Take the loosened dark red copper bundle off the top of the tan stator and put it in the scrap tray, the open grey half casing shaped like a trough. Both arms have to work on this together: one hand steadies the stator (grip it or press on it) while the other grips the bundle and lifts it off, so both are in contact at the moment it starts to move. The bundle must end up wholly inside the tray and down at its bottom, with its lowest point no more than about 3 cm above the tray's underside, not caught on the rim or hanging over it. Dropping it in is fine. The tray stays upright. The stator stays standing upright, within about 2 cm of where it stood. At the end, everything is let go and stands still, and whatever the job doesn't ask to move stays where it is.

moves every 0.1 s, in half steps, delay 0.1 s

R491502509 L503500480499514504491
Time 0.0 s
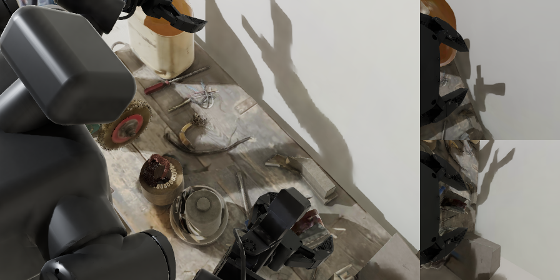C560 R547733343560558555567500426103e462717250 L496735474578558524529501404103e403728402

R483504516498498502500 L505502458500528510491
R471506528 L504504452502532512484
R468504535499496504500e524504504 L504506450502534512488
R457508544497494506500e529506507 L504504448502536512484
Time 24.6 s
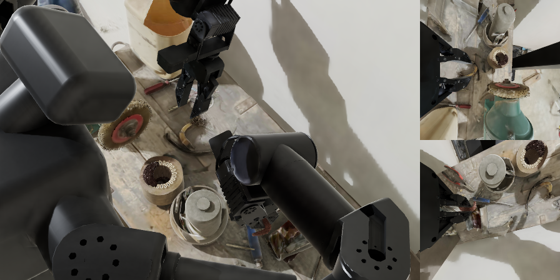C560 R528761352528595513590469532012e543660288 L486766423475594477435502576039e432674454

R499566494497496506490
R497574491497496508490
R496574489495498505490
R498574489
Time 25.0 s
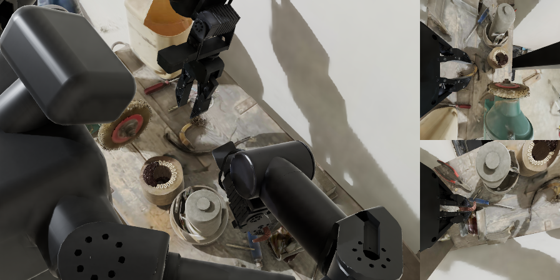C560 R529773352525596513589472535012e542665289 L486766423475594477435502576039e432674454

R497574493497500504490
R497572493
R522556503e493532507
R542542513e495520507
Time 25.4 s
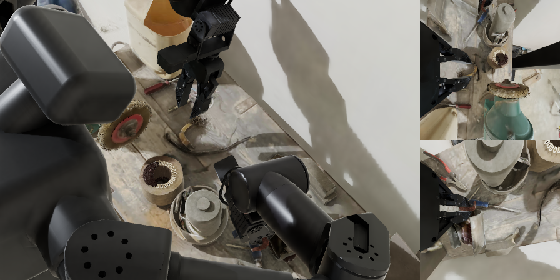C560 R530787352523597512590474536012e541672291 L486766423475594477435502576039e432674454

R553522521
R547508520
R544502515
R527500510
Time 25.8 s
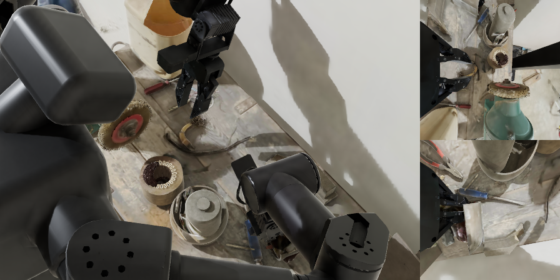C560 R539792356522597512590475536012e541673293 L486766423475594477435502576039e432674454

R521502507
R521502507
R525500508
R521500507
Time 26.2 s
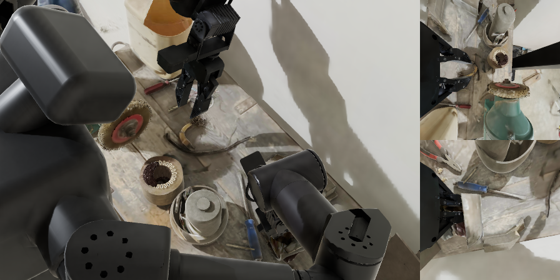C560 R543792357523597512590475536012e541672295 L486766423475594477435502576039e432674454

R517500505
R515502505
R515502505
R515500505
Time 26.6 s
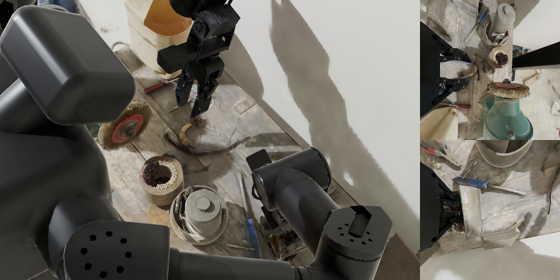C560 R546792359523597512590475536012e541672296 L486766423475594477435502576039e432674454

R512500504
R508500503
hold
hold
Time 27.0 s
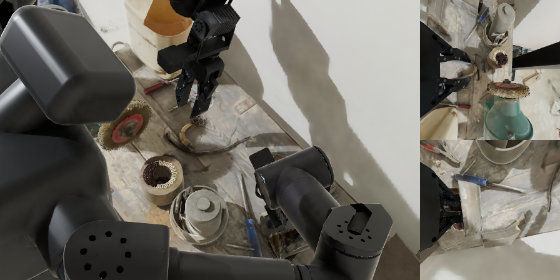C560 R548792359523597512590474536012e541672296 L486766423475594477435502576039e432674454

hold
R502500498500498500525
R502500500500498500525
R500500498500500500521
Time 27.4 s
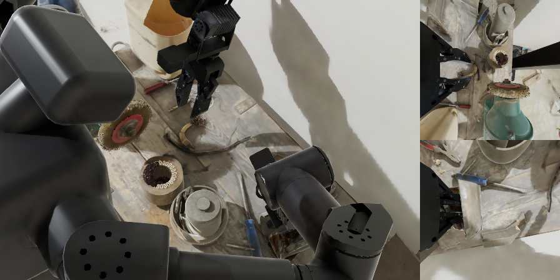C560 R548792360523597512590474536021e541672296 L486766423475594477435502576039e432674454

R500500498500500500508
hold
hold
hold
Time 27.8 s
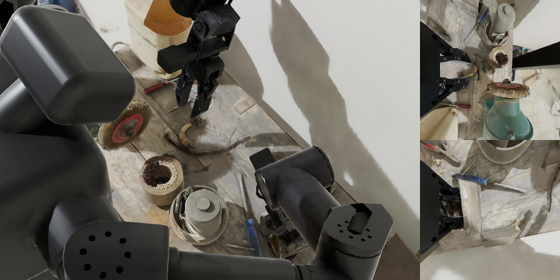C560 R548792359523597512590474536035e541671296 L486766423475594477435502576039e432674454

hold
R494482497
R488464496
R486440498
R484426497
R484418497
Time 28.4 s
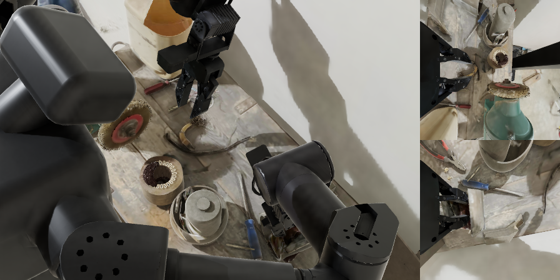C560 R545784357522597511590475537035e542667293 L486766423475594477435502576039e432674454

R482416497
R482414499e504474474
R484414499e502472478
R489450502
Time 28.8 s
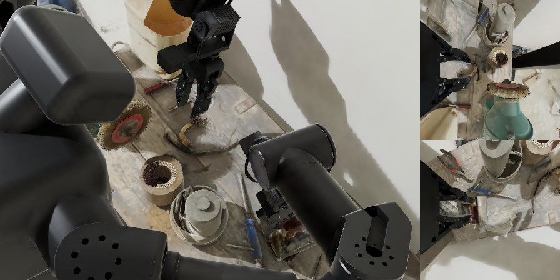C560 R541767355522597511590475537035e543661289 L486766423475594477435502576039e432674454

R501482506
hold
hold
hold
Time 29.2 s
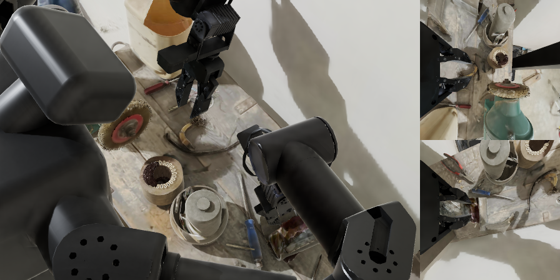C560 R540763356523597512590474536035e543659287 L486766423475594477435502576039e432674454

hold
hold
hold
hold
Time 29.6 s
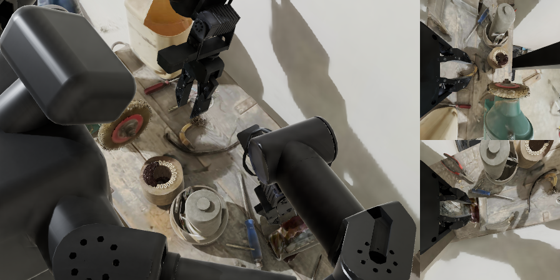C560 R540763356523597512590474536035e543659287 L486766423475594477435502576039e432674454

hold
hold
hold
hold
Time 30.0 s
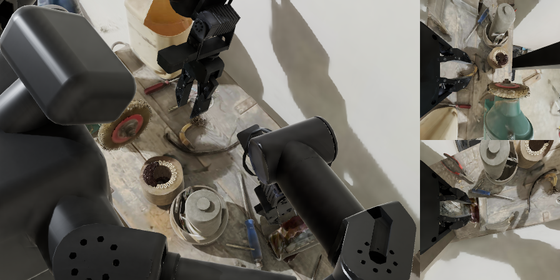C560 R540763356523597512590474536035e543659287 L486766423475594477435502576039e432674454

hold
hold
hold
hold
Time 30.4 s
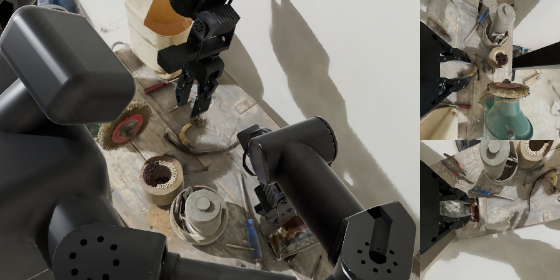C560 R540763356523597512590474536035e543659287 L486766423475594477435502576039e432674454

done
